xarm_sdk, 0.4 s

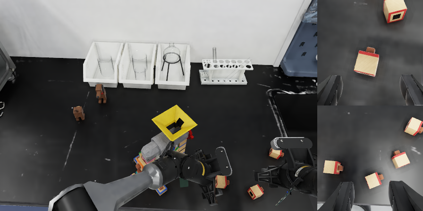R 273 -272 189, 51 4 -86, 10 -99 1, 33. L 294 -138 71, 17 -58 -79, -98 -18 -7, 60. Camera -1 24 766, 65 3 -76, 5 -100 0
right.set_servo_cartesian([272.6, -272.4, 188.7, 179.0, -30.7, 6.2])
right.set_gripper_position(288)
left.set_servo_cartesian([293.6, -138.1, 71.3, -174.7, -37.1, -82.6])
left.set_gripper_position(518)

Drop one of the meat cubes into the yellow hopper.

right.set_servo_cartesian([273.4, -274.4, 183.3, 178.8, -30.0, 5.9])
left.set_servo_cartesian([297.3, -146.2, 75.3, -173.1, -38.3, -83.6])
left.set_gripper_position(522)
